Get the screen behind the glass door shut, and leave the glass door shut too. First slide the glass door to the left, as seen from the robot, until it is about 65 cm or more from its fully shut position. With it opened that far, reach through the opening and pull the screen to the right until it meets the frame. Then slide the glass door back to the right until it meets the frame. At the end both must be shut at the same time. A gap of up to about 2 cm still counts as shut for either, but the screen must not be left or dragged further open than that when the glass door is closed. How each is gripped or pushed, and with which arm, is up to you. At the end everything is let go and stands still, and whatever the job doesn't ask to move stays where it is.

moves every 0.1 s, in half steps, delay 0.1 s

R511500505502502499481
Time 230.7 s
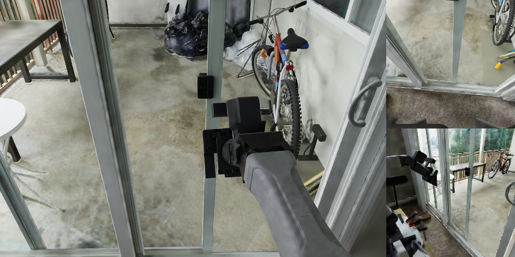C535 R524622378490563577599502512073

R519502509504504499481
R545504522510510497492
R571512527514514495508
R603528534517520493500
R620544537516522491500
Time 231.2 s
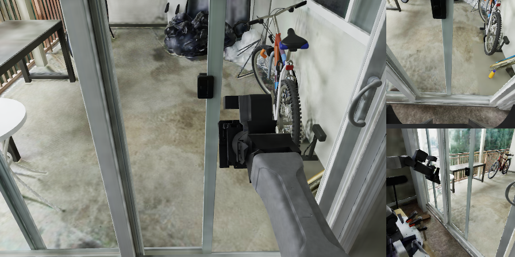C535 R532617385496552586600500504053

R631552541516522491500
R632556546516522491500
R631566549513522493500
R628578548509522496500
R629578550510522497500
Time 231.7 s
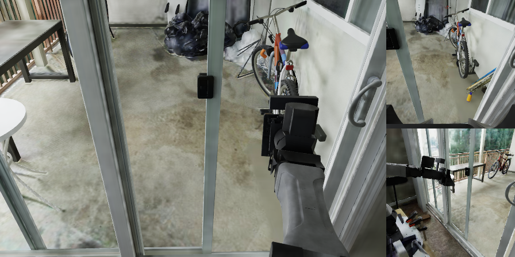C535 R565616399520524595598494480053

R629576550513524498500
R629578550512524499500
R631582549511526502500
R632578550515526504500
R633558555520528503500
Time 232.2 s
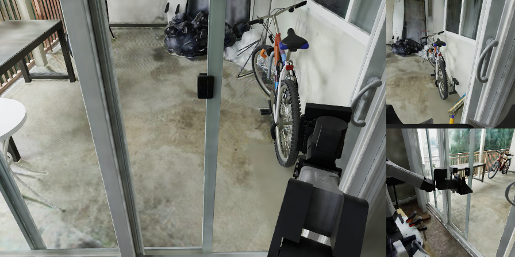C535 R590621411536505593593493464053

R618538548520526503500
R604528538520524503500
R575526525514518505500
R556528516507514507500
R533528508502510506500
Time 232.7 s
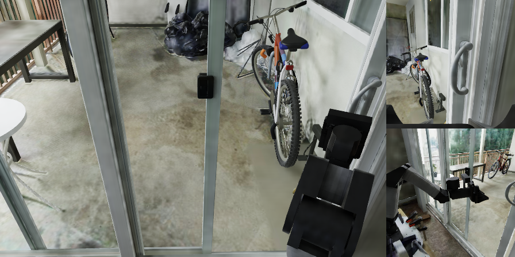C535 R611625421549491587587497451053

R521524505500506507500
R514526499499504506500
R513526501497504507500
R513530501497504507500
R513532501497504507500
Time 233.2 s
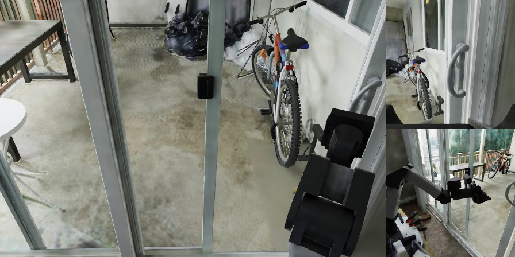C535 R612624421550489586586498449053

R512528499496504505500
R508518497
R503506498
hold
hold
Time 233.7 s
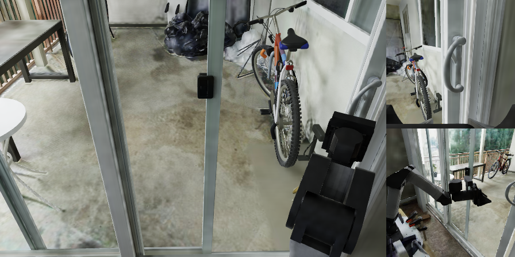C535 R614628421552491585585500448053

hold
R503498508
R507496517
R519486540500496500500
R529478558
R540468580502494499500
R544462592502492499500
R540466587502492499500
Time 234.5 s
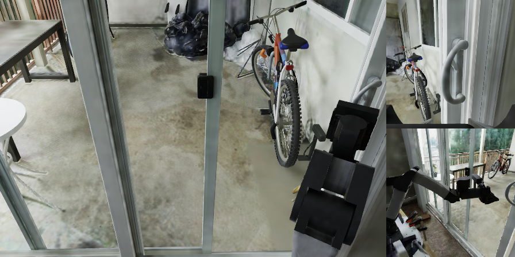C535 R622624434552493585585500448053

R533470577503492498500
R527480565503492498500
R522488558502494499500
R516496546500494500483
R511498536500494500483
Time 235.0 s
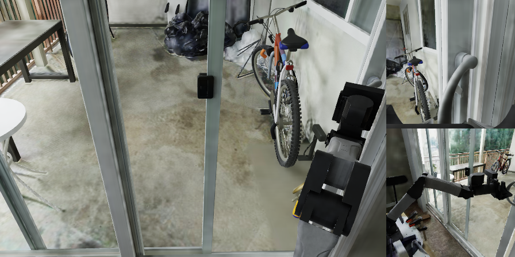C535 R629620447551492586586500449043

R502498523500494500460
R503500510500498497472
R504502502499500498479
R507502500499502498483
R507502500499502498483
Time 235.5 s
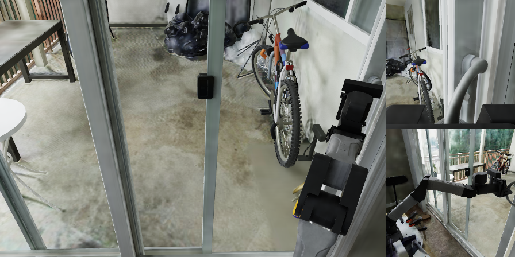C535 R628619450547492588588500452018

R507502500502502499483
R466500517502492499490
R425498537503484500490
R379496550501468502490
R333494566502454503490
R304494567501446504490
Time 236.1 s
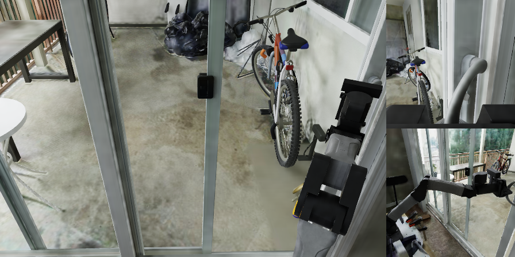C535 R628619450549491587587500451018

R275494571499438506490
R254494566497434507490
R238496563496430508490
R223498557493426507490
R214498551493424510490
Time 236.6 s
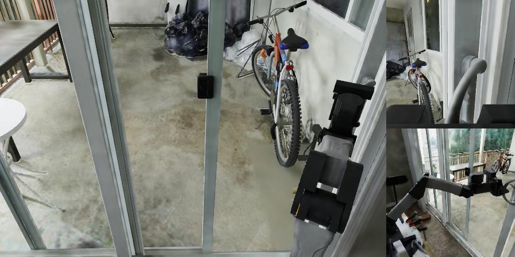C535 R622619450548489587588500452018

R210500541493424510490
R211500533493424510490
R214500524494428509490
R220500514495430506490
R224502507496432505490
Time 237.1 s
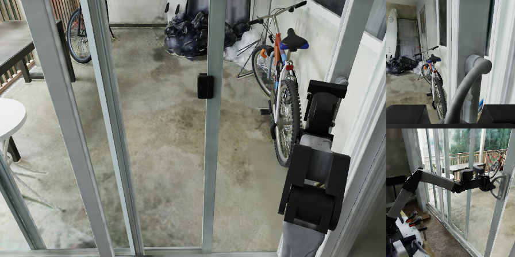C535 R597619450538493592593500462018

R229502500496434505490
R228502496496434505490
R231502492496434505490
R227502487496432505490
R226502483496430505490
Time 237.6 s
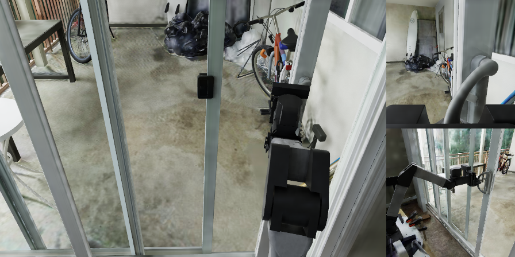C535 R568619449523493597597500477019

R222500481496428505490
R219502476496426505490
R215500471497424502490
R213500468498422504490
R213500465498422504490
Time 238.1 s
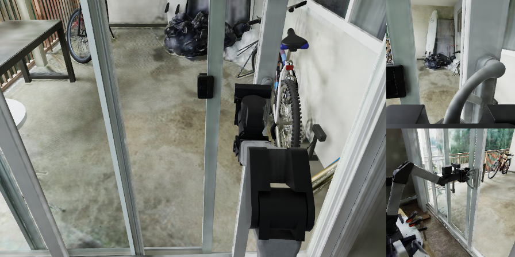C535 R539619448508494600600500492020

R214500462498422504490
R221500462498422504490
R229500463497426502490
R240500468498430501490
R253500471500436503490
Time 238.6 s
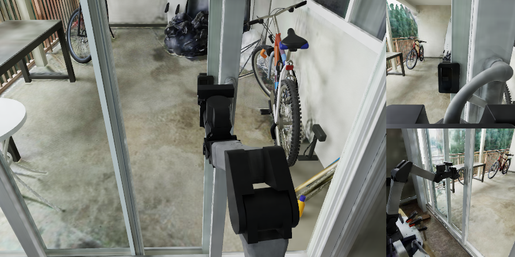C535 R513619448493495600600499507020

R266500473500440503490
R279500477501442502490
R290500476501444502490
R303500477501446502490
R320500476500450500490
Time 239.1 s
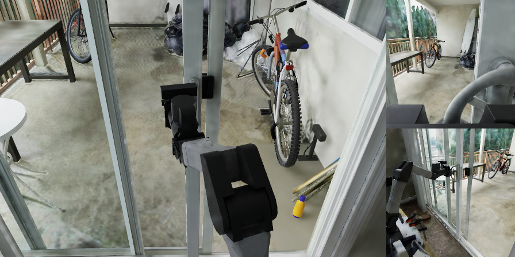C535 R485619447477495597597500523020

R338502476500454500490
R358502474502458499490
R376502476502464499490
R399502476500470500490
R418502475500474500490
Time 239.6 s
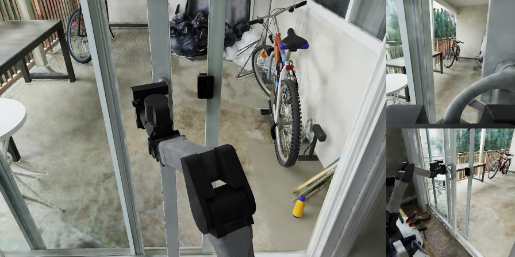C535 R461619447460494591592500540020

R443504479500480500490
R461504484499486498490
R471504484499490498490
R474504484499490498490
R474504484499490498490
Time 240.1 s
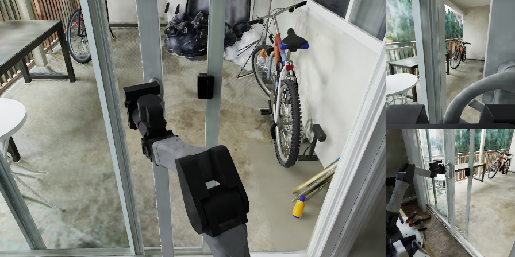C535 R457619446456493590590500544020

R474504484499490498490
R474504484499490498490
R476504483499490498490
R474504484499490498490
R474504484499490498490
R487502492499496498535
R500500500500500500535
R502500489500500500532
R504502478500498500510
R513506446
R528510416
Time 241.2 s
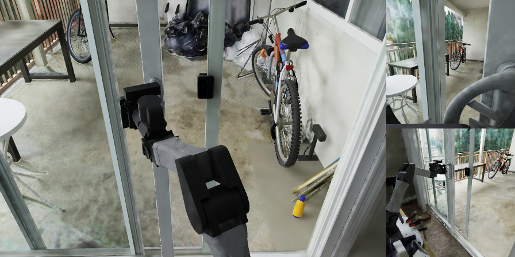C535 R457620446456493590590500544054

R551488414501500502460
R568458424508504504460
R599448453512514503462
R627458478512520503483
R640474500511526502500
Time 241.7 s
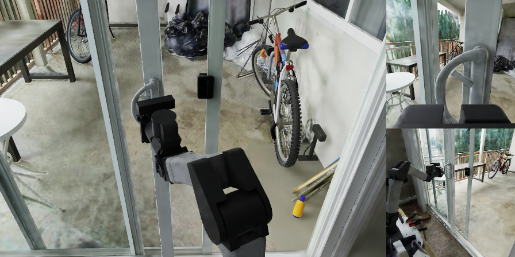C535 R473621435462490592592501538000

R641484512508526501500
R616484537510522500500
R590478561513518501500
R552478593513512501500
R525490617512508499500
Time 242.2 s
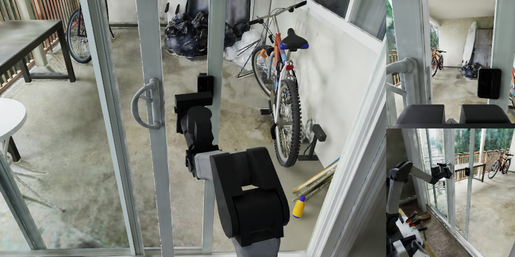C535 R497618445478483596597501522000

R508500610507504500500
R503502596
R502496585
R500488579506498498500
R498488558
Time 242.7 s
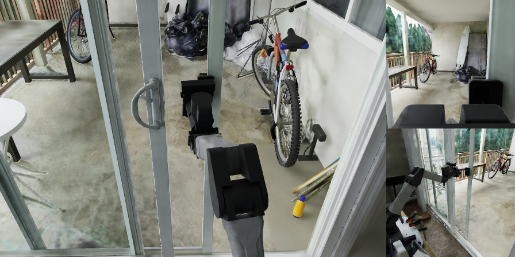C535 R501618469483480597599501517000

R493498542
R522502524500504497500
R555502512500514497500
R592500505500522497500
R615500499500528497500
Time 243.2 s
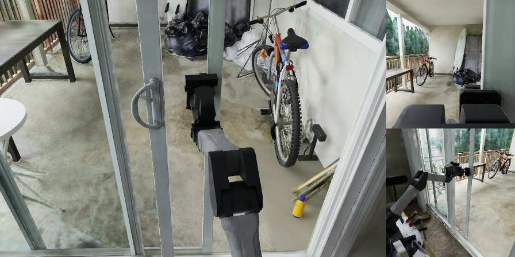C535 R506617476487478597599501514000

R637502495500536497500
R670502493500544497500
R698502491498552497500
R715502488498558497500
R727502487496560498500
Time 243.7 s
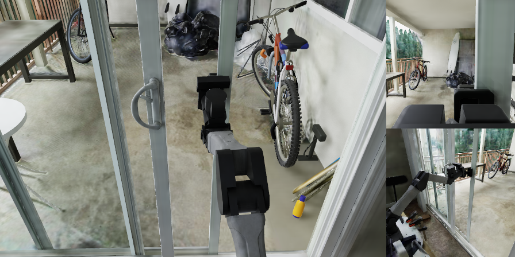C535 R517617477493474596600501507000

R733502485496558498500
R735502484498556497500
R732502483498554497500
R725502484498552497500
R717502487499550496500
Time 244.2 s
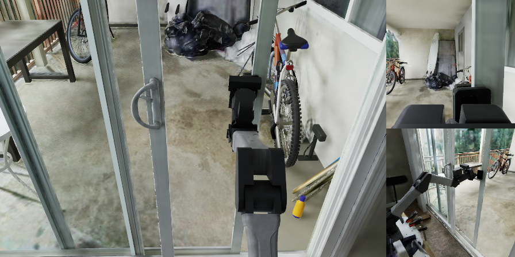C535 R547617477512474596599501488000

R706502485502546496500
R696502485502542496500
R679502485499538496500
R663502484499534496500
R643502483499532496500
